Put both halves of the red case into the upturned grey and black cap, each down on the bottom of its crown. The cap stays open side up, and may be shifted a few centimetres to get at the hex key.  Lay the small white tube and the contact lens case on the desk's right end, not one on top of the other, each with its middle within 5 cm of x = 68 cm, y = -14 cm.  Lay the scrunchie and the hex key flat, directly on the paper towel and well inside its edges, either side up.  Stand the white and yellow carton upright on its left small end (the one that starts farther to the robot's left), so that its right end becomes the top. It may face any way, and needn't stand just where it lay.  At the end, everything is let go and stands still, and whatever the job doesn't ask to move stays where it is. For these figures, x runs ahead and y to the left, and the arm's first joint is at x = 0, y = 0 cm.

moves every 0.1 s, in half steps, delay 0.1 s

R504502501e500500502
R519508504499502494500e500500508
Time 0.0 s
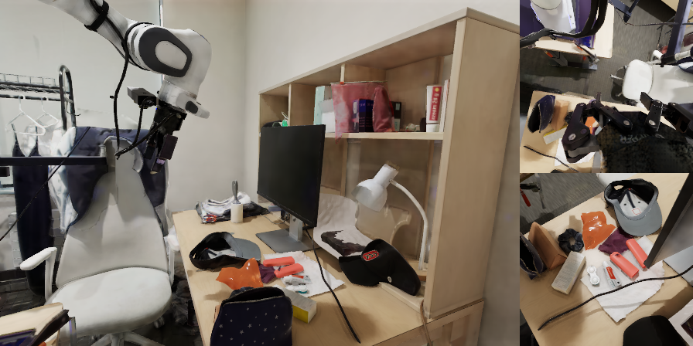C508 R427526418460592502442473577088e385441322

R541518508499504488500e498500517
R568528510498506480500e498502529
R592538511496508472500e500502539
R613544510495508468500e504502546
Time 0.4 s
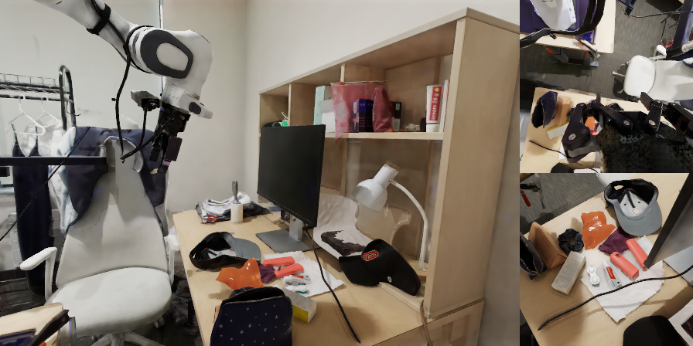C508 R434529420467594503443477579088e384442325

R628548513495508466500e511504551
R636548514496508464500e520506553
R642544514496506464500e528506553
R644538514499504465500e535506548
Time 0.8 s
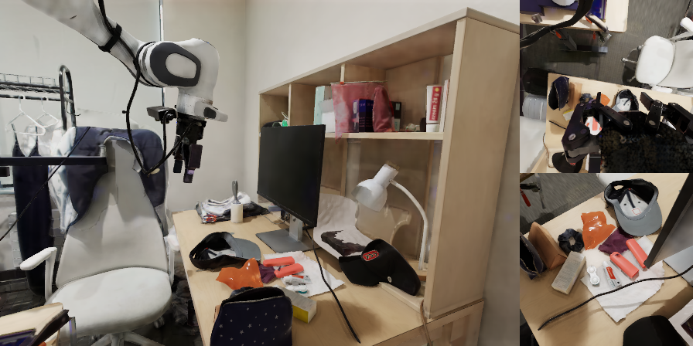C508 R452537421485599503443489582088e386442331

R640530515501504467500e542506542
R636522516504502471500e544506533
R627514518506502472500e547506527
R616508516507500474500e545506519
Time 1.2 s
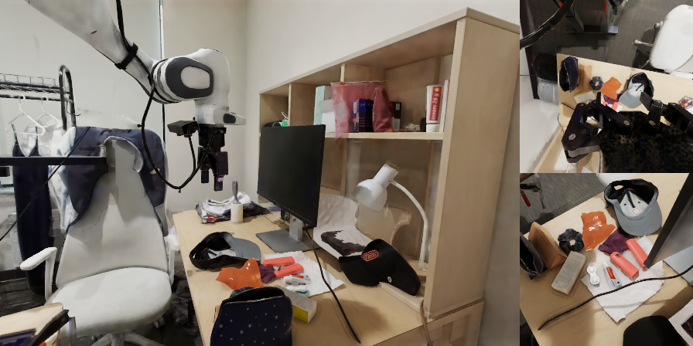C508 R472542423501600505444497583088e391443337

R602500517508500478500e541506512
R585494514508500480500e536504507
R568490514507500484500e529504502
R547488510504500489500e520502500
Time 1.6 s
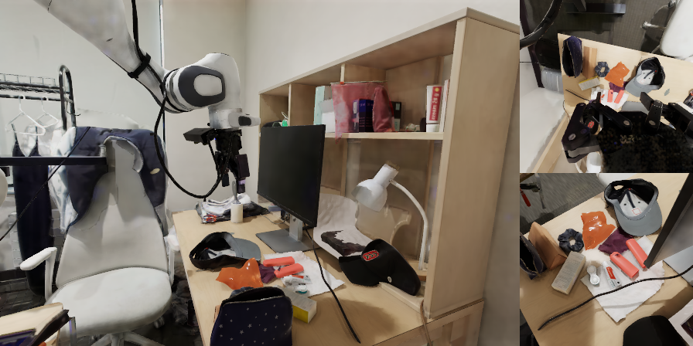C508 R485543425511599509444499583088e395444339

R528490508503500493500e513502501
R517490504
R513490503
R511492502
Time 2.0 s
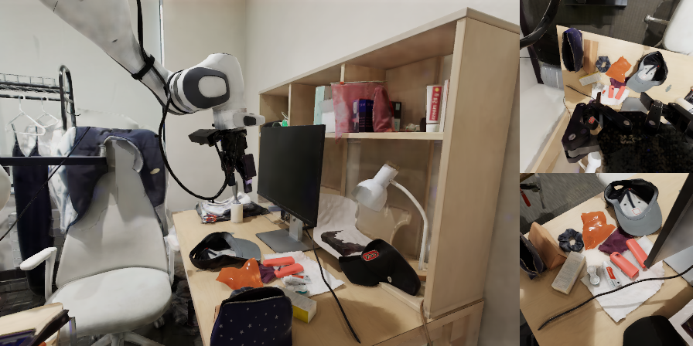C508 R488543425513599510443499582088e397444339

R511492502
R508492500
R506496499
hold
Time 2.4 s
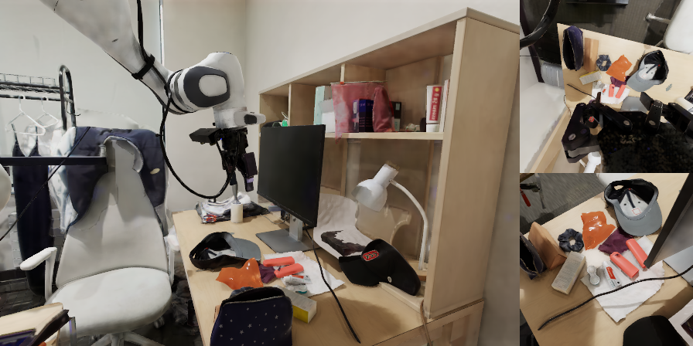C508 R489542426514598510443500582088e397444339

hold
hold
hold
hold
